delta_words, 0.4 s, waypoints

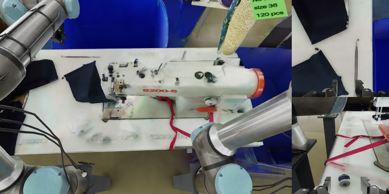R 437 811 215, -87 47 -14, -15 1 99, 54. L -394 659 626, 0 100 -1, -2 1 100, 34. Camera 851, 2 90 44, 100 -2 0

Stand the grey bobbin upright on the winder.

R left 17 down 23 near 3 ccw 4 close 18 L right 0 tipaway 0 open 1
